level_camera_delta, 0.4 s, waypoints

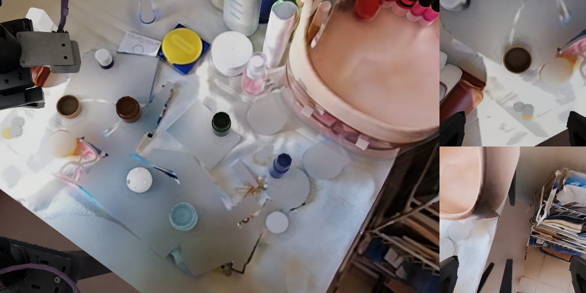R 363 396 83, 12 87 48, 97 1 -26, 90. L -300 571 262, 1 100 3, 24 3 -97, 79. Camera 704, 0 97 26, 100 0 0

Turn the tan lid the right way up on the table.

L502574504497528502499
